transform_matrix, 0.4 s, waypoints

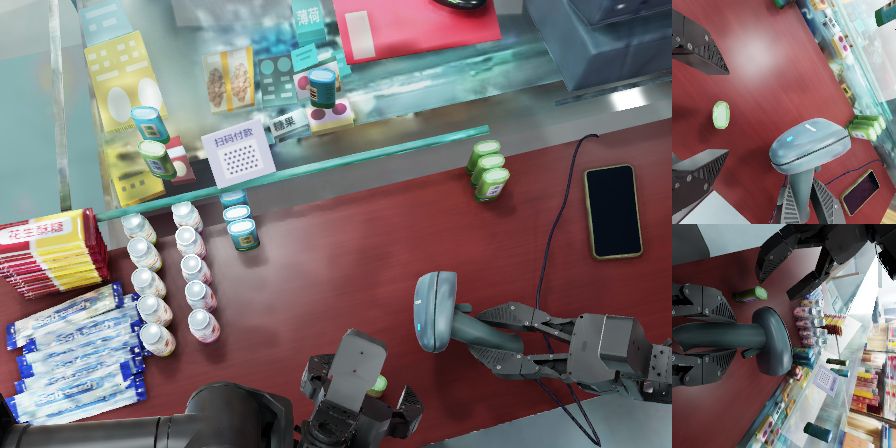R 298 -156 126, 45 71 -54, 85 -52 2, 34. L 285 -3 104, 40 -31 -86, -62 -79 0, 92. Camera 161 73 1014, 35 -9 -93, -24 -97 0
right matrix: 0.265 0.852 0.451 0.298 0.465 -0.523 0.714 -0.156 0.845 0.021 -0.535 0.126; gripper: 0.034
left matrix: 0.677 -0.619 0.398 0.285 -0.534 -0.786 -0.312 -0.003 0.506 -0.001 -0.863 0.104; gripper: 0.092

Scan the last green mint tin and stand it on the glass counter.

right gripper: 0.000
left matrix: 0.678 -0.620 0.393 0.283 -0.537 -0.784 -0.312 -0.003 0.502 0.000 -0.865 0.103
